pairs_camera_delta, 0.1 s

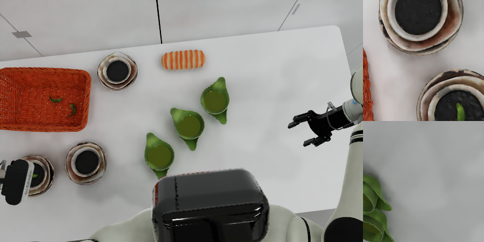R 317 33 868, -58 38 72, 67 73 15, 59. L -443 157 921, 1 12 99, -15 98 -12, 29. Camera 1032, 0 -21 -98

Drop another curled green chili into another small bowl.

R: position x=+0 y=+0 z=+0 rotation rx=-0.1 ry=+0.1 rz=+0.0 grip=+1 | L: position x=+2 y=-50 z=-18 rotation rx=+1.0 ry=-4.0 rz=+3.6 grip=+1
